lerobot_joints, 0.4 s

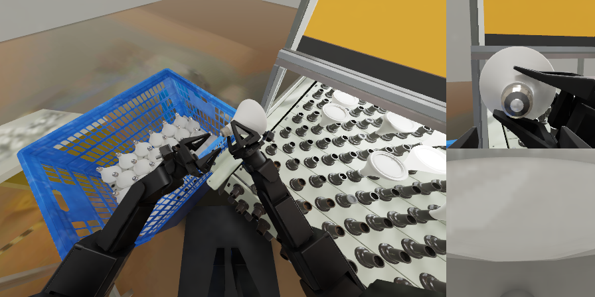R joints 10 5 25 -110 -96 15 14, 451 -4 294, 71 56 42, 32 27 -91, 51. L joints -11 -24 -17 116 24 -31 6, 406 53 280, 53 -80 28, -83 -55 0, 57. Torso joints 52. Base. Camera 217 24 587, 49 -1 -87, -2 -100 0
{"right_j1.pos": 9.9, "right_j2.pos": 4.8, "right_j3.pos": 24.8, "right_j4.pos": -110.3, "right_j5.pos": -96.4, "right_j6.pos": 14.8, "right_j7.pos": 13.6, "right_grip.pos": 51, "left_j1.pos": -10.6, "left_j2.pos": -23.6, "left_j3.pos": -16.8, "left_j4.pos": 116.4, "left_j5.pos": 24.3, "left_j6.pos": -31.4, "left_j7.pos": 6.4, "left_grip.pos": 57, "t1.pos": 51.7, "forward.pos": 0.0, "left.pos": 0.0, "turn_left.pos": 0.0}

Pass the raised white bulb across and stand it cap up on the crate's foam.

{"right_j1.pos": 9.9, "right_j2.pos": 4.8, "right_j3.pos": 24.8, "right_j4.pos": -110.3, "right_j5.pos": -96.4, "right_j6.pos": 14.8, "right_j7.pos": 13.6, "right_grip.pos": 12, "left_j1.pos": -5.1, "left_j2.pos": -18.7, "left_j3.pos": -20.2, "left_j4.pos": 114.9, "left_j5.pos": 23.7, "left_j6.pos": -29.8, "left_j7.pos": 1.4, "left_grip.pos": 47, "t1.pos": 51.7, "forward.pos": -0.3, "left.pos": 0.0, "turn_left.pos": 0.0}
